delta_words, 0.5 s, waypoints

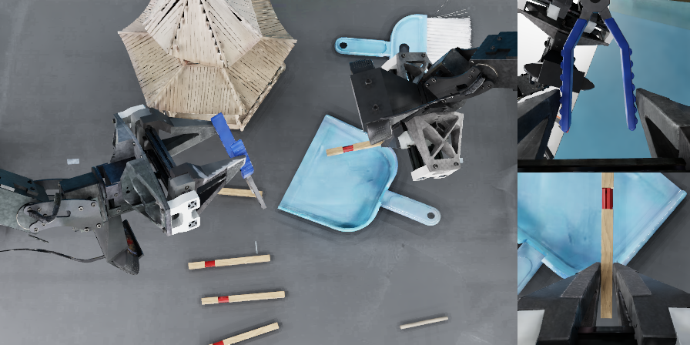R 161 733 254, -33 94 -7, -19 0 98, 7. L -45 608 204, 88 29 38, -47 38 79, 52. Camera 809, -1 96 27, 100 1 0

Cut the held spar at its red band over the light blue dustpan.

R down 4 tipright 1 close 7 L right 101 down 6 away 29 tipaway 24 cw 18 tipright 1 close 5
